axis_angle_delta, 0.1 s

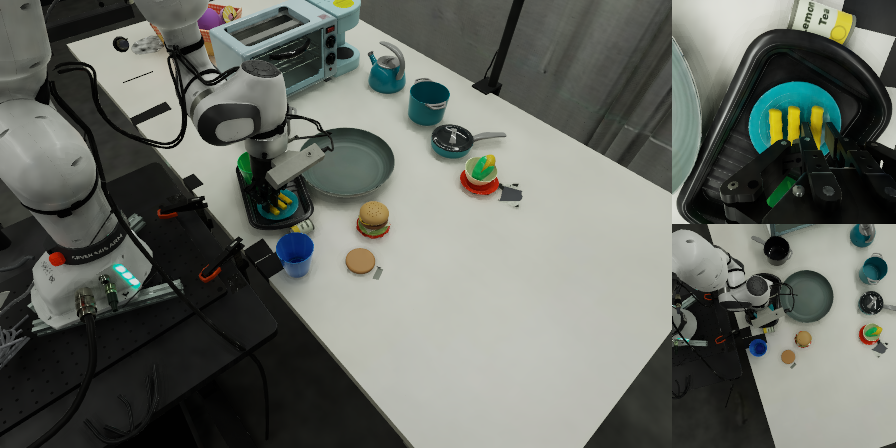R 344 -26 28, -9 -1 -100, -98 -15 9, 19. Camera 44 -638 791, 39 48 -78, 78 -63 0

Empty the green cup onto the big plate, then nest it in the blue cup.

position: -0.2 -0.1 0.3; rotation: 0.99 -0.17 -0.04 0.2; gripper: 2.3
